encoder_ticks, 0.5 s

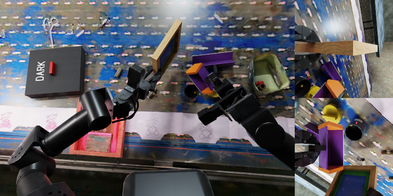R joints -19 -59 36 -130 56 15 59, 489 -186 192, 69 18 -70, 49 59 64, 14. L joints -33 45 -47 -122 67 37 33, 521 42 193, 75 -43 -50, -49 -87 0, 24. Camera 153 -3 1015, 28 9 -95, 4 -100 -8
1832,1376,2462,564,2687,2217,2716,14,1677,2564,1516,661,2813,2468,2427,24

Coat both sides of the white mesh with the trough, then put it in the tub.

1547,1309,2492,917,2679,1485,2502,0,1677,2564,1516,661,2813,2468,2427,0
